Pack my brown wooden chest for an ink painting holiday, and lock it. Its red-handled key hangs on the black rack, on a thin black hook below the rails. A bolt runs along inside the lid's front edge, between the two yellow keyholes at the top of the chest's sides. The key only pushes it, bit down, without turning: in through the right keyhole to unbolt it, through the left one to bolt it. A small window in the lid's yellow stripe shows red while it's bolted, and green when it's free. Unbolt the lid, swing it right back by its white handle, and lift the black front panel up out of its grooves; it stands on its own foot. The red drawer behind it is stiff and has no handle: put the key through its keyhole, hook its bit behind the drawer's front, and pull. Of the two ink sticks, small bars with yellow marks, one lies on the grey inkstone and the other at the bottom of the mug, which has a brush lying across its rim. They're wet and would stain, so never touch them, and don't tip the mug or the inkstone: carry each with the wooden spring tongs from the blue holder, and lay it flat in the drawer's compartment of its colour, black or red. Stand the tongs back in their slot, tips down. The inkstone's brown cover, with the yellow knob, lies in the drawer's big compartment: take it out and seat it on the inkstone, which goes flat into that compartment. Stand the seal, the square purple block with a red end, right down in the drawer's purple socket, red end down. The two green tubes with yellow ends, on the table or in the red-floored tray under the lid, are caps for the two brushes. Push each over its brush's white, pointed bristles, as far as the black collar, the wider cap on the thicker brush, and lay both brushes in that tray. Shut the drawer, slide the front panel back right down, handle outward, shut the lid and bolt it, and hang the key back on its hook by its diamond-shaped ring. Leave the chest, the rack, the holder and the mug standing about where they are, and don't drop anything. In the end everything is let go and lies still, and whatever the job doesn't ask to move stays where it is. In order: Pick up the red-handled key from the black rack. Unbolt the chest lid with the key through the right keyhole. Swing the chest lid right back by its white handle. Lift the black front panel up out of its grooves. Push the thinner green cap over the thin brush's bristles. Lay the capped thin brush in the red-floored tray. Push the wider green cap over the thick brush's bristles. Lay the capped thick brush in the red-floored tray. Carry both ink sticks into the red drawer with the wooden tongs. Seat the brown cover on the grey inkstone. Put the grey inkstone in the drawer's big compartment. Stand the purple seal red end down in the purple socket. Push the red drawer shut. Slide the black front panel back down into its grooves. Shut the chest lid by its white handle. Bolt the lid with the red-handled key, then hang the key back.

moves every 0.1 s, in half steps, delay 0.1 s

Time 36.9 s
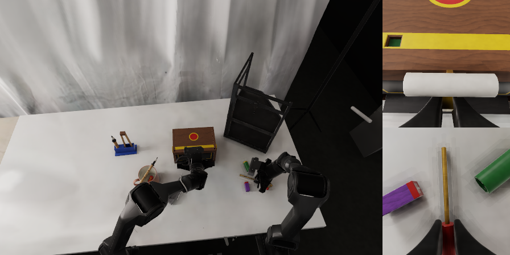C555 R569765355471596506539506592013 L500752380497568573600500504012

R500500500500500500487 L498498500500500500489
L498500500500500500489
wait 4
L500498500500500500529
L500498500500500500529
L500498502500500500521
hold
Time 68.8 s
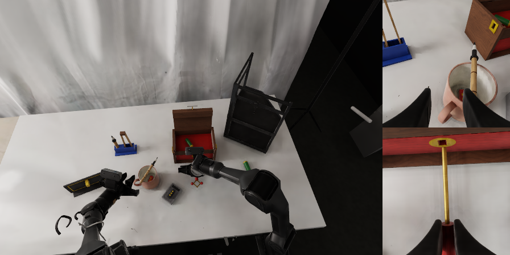C555 R500756364494596528600505503013 L434730351534553578593493464034

L561494510510526495500
L565494510514526497505
L567496510514524497500
L567496510514524497500
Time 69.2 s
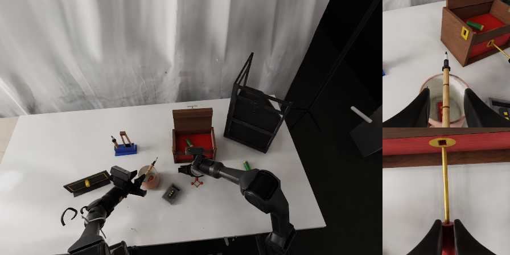C555 R500756364494596528600505503013 L446730353548546574586494449038

L556498508512520497500
L546498505510516499500
L538500504510514499500
L532500504508510499500
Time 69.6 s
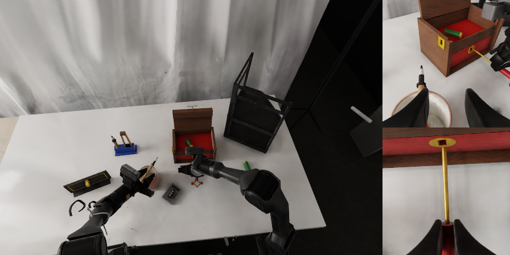C555 R500756364494596528600505503013 L454729353556542572580497440038

L526500504506508498500
L522500501504506498500
L520500501504506500500
L518500501504506500500
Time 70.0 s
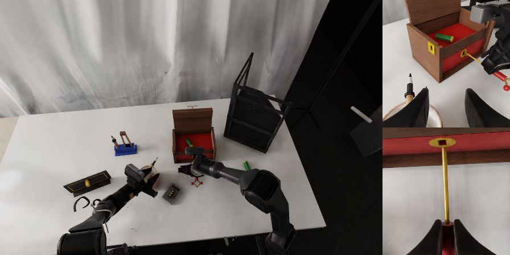C555 R500756364494596528600505503013 L458730354559539570577498436038

L518500501504506500500
L514498503
L510498503
L504498502
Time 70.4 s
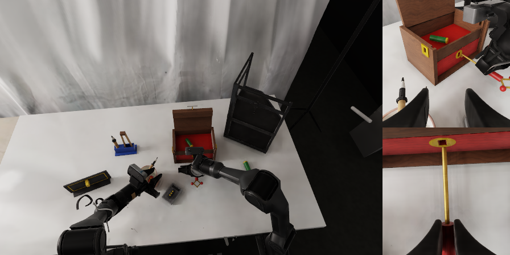C555 R500756364494596528600505503013 L461730353561539569575499434038

L502498502
hold
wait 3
R500500506498500498490
R499500512498500496490
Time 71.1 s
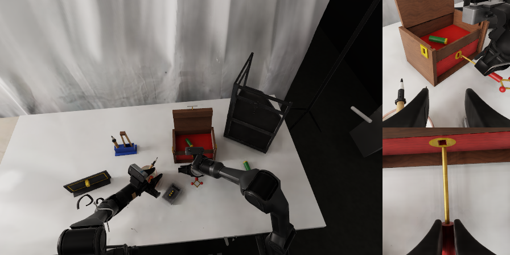C555 R500756364494596528600505503013 L461730354561539569575499434038

R499502512
R501506512
R501508514
R501506516
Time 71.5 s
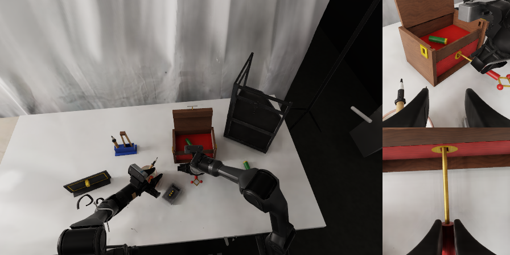C555 R500755365496596527600504503013 L461730354561538569575499434038

R501506522
R500504526
R500504528
R499502516
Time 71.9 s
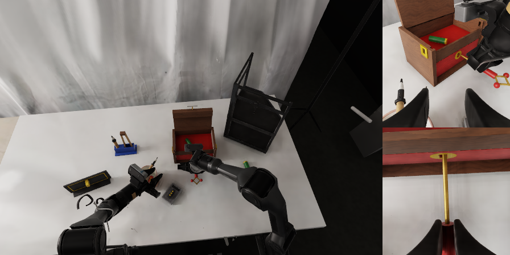C555 R500756368496596527600503502013 L461730354561538569575499434038

R497502508
R498502506
R498502506
R498502506
R498502504
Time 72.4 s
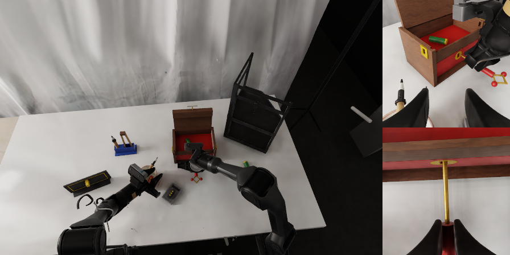C555 R500756369496596527600503502013 L461730354561538569575499434038

hold
hold
R500506500
R500510500
R500512498
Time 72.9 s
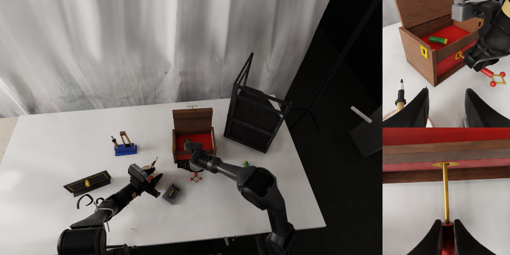C555 R500756369496596528600504502013 L461730354561538569575499434038

R500514496
R501510490
R499508484
R500506472
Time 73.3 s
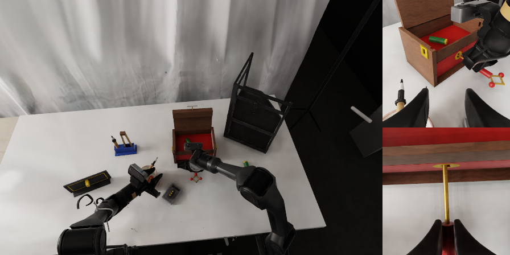C555 R500757369496596528600504502013 L461730354561538569575499434038

R500504462
R499500452
R499498446
R500498440
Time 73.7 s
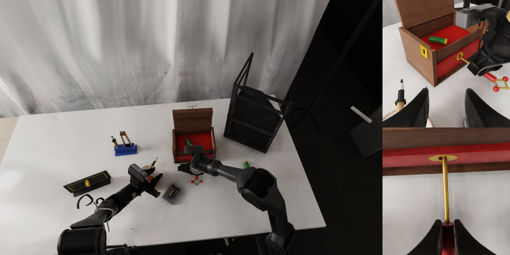C555 R500758365496596528600503502013 L461730354561538569575499434038

R500498438
R500498438
R500498438
R500498438
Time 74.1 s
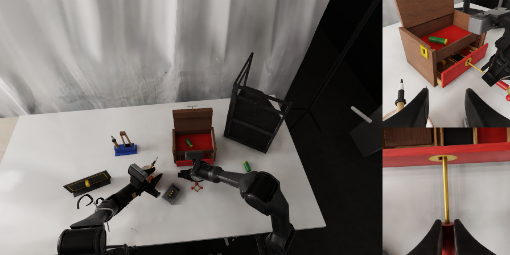C555 R500758357497596528600503502013 L461730354561538569575499434038

R502498438
R501496454
R501496458
R501498460
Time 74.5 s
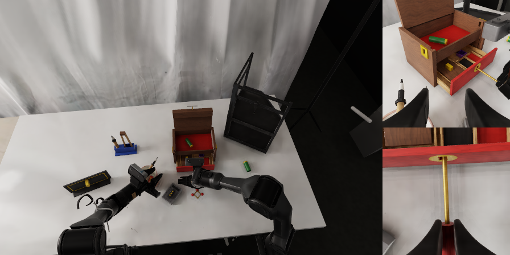C555 R501758351497596528600503502013 L461730354561538569575499434038

R501498456
R500498464
R500498468
R502498470
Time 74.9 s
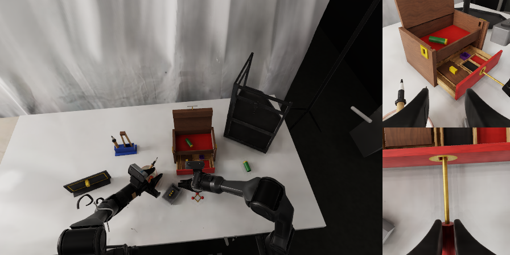C555 R501758348497596529600503502013 L461730354561538569575499434038

R502498468
R502498466
R500498466
R502498470
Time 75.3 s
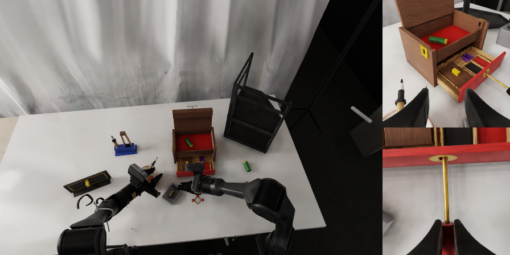C555 R501758345497596529600503502013 L461730354561538569575499434038

R501498478
R501498482
R501498484
R501498484
R501498484
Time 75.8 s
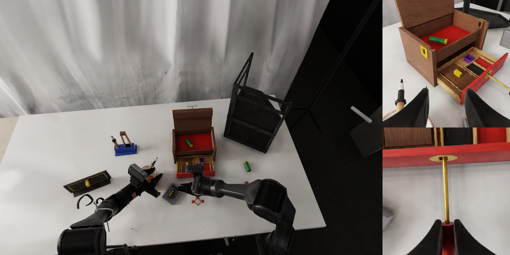C555 R501758344497596529600503502013 L461730354561538569575499434038

R501498486
R501498492
R500498496
R502500498
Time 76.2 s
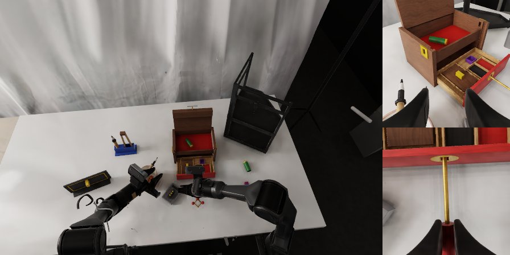C555 R500758342496596529600503502013 L461730354561538569575499434038

hold
R502500502
R501498508
R501496508
R501494510
R499492510
R499490510
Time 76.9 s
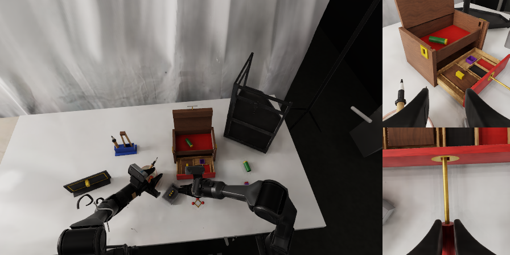C555 R501758342496596528600503503013 L461730354561538569575499434038

R499488508
R499488508
R500490504
R500494500
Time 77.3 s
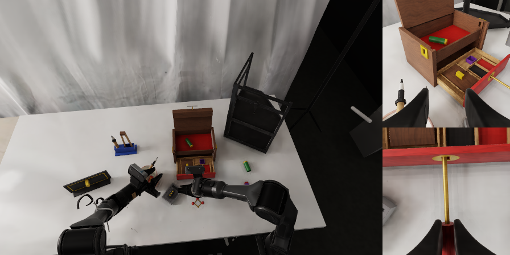C555 R500757342496596528600503503013 L461730354561538569575499434038

R500496500
R502498498
R500498494
R503498492
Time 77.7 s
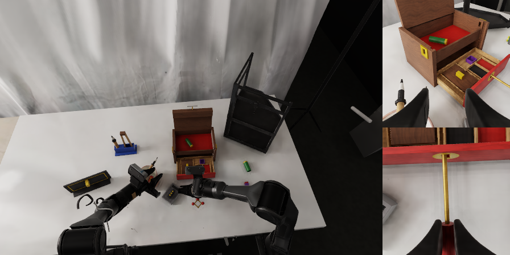C555 R500756341496596528600503503013 L461730354561538569575499434038

R503500490
R503500490
R505500492
R504500494
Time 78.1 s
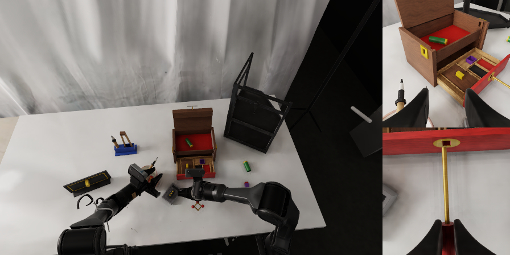C555 R500756338496596527600504503013 L461730354561538569575499434038

R504500494
R504500494
R504500500
R504500506
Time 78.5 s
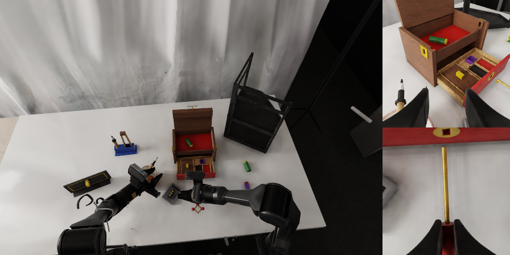C555 R500756335496596527600504503013 L461730354561538569575499434038

R503500508
R503500510
R503500510
R505500510
R503500508
R502500504
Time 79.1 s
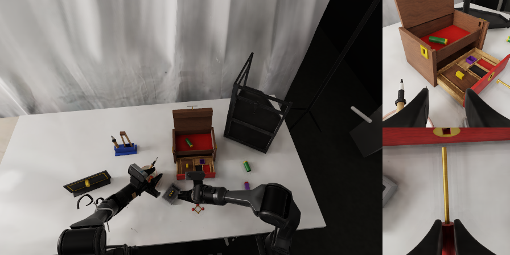C555 R500756336496596528600504503013 L461730354561538569575499434038

R502500504
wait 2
R502502500496486494490
R504506498493470488490
R502506496491458485490
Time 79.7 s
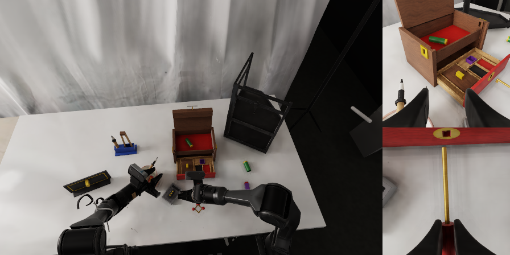C555 R501756336496596527600501509013 L461730354561538569575499434038

R501506492489454485490
R499508490489454485490
R499508490489452485490
R499508490489452485490
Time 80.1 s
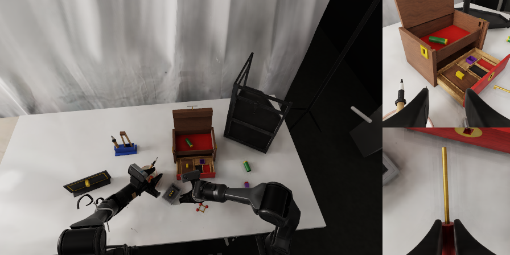C555 R501756335497598522594495534013 L461730354561538569575499434038

R499508490489452487490
R497508488489452489490
R495508488489452491490
R495508488489452491490
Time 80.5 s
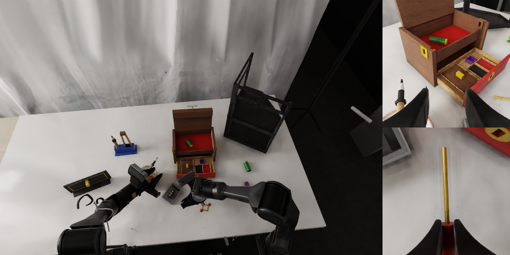C555 R501757334498599516581492559013 L461730354561538569575499434038

R495506488488452493490
R495506488488452493490
R493506488488452495490
R491506487488452495490
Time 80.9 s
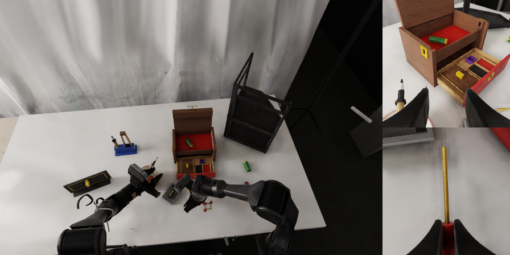C555 R500757333498599510562493578013 L461730354561538569575499434038

R491504487488452497490
R491504487488452499490
R491504487488452499490
R489502487488450501490
